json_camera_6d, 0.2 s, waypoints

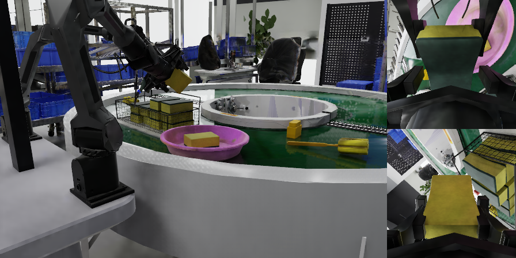R -70 -172 1071, 30 7 95, -68 71 16, 55. L -62 -171 1110, 66 71 -25, -69 70 18, 84. Camera 327, 0 -97 -25
{"right": {"position": [-0.070, -0.172, 1.071], "rotation": [0.669, 0.697, -0.260, -0.682, 0.714, 0.159], "gripper": 0.055}, "left": {"position": [-0.062, -0.171, 1.110], "rotation": [-0.307, -0.056, -0.950, -0.689, 0.701, 0.181], "gripper": 0.084}}

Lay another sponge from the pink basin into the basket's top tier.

{"right": {"position": [-0.069, -0.172, 1.071], "rotation": [0.667, 0.700, -0.256, -0.683, 0.712, 0.165], "gripper": 0.036}, "left": {"position": [-0.058, -0.171, 1.111], "rotation": [-0.305, -0.061, -0.951, -0.684, 0.708, 0.174], "gripper": 0.044}}
